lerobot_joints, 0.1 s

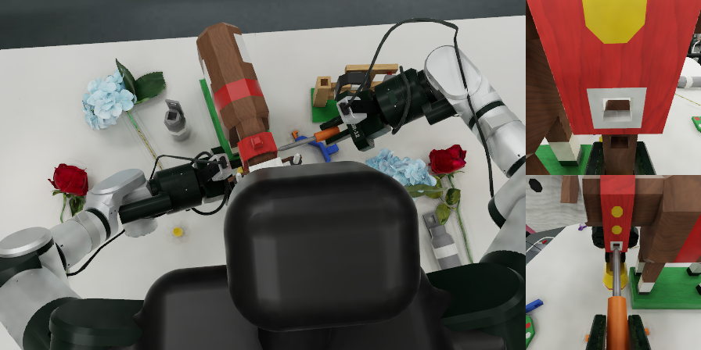R joints -54 -52 45 -63 52 -75 -16, 350 -128 210, -21 85 -49, 97 24 0, 18. L joints -41 44 -66 -70 0 -42 56, 310 32 138, 23 -95 -18, -97 -24 0, 22. Camera 60 26 1192, 22 -2 -98, -8 -100 0
{"right_j1.pos": -53.8, "right_j2.pos": -52.1, "right_j3.pos": 44.7, "right_j4.pos": -63.3, "right_j5.pos": 51.6, "right_j6.pos": -75.5, "right_j7.pos": -15.7, "right_grip.pos": 21, "left_j1.pos": -41.1, "left_j2.pos": 44.1, "left_j3.pos": -66.5, "left_j4.pos": -70.0, "left_j5.pos": 0.2, "left_j6.pos": -41.9, "left_j7.pos": 56.4, "left_grip.pos": 25}

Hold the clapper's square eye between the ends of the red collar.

{"right_j1.pos": -53.8, "right_j2.pos": -52.1, "right_j3.pos": 44.7, "right_j4.pos": -63.3, "right_j5.pos": 51.6, "right_j6.pos": -75.5, "right_j7.pos": -15.7, "right_grip.pos": 0, "left_j1.pos": -41.1, "left_j2.pos": 45.1, "left_j3.pos": -66.3, "left_j4.pos": -72.0, "left_j5.pos": 0.4, "left_j6.pos": -41.1, "left_j7.pos": 56.1, "left_grip.pos": 0}
